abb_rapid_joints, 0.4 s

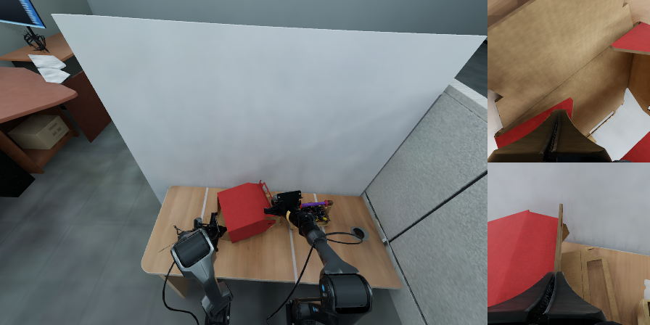R joints 5 82 -42 -94 -19 95, 376 -39 165, 73 42 -54, 38 -91 -20, 2. L joints 38 99 -31 -73 54 15, 288 173 42, 56 -56 -62, 79 12 60, 0. Camera -120 79 924, 69 3 -72, 8 -100 3
T_ROB_R: MoveAbsJ [5.3,82.1,-42.5,-94.4,-19.0,94.7], vmax, fine, tool0;
T_ROB_R: g_MoveTo 2.4;
T_ROB_L: MoveAbsJ [37.6,99.2,-31.2,-73.2,54.5,15.2], vmax, fine, tool0;
T_ROB_L: g_MoveTo 0.0;

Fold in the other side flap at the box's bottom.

T_ROB_R: MoveAbsJ [6.1,81.9,-42.3,-94.2,-18.3,95.0], vmax, fine, tool0;
T_ROB_R: g_MoveTo 0.0;
T_ROB_L: MoveAbsJ [37.5,99.5,-30.0,-72.7,54.7,14.8], vmax, fine, tool0;
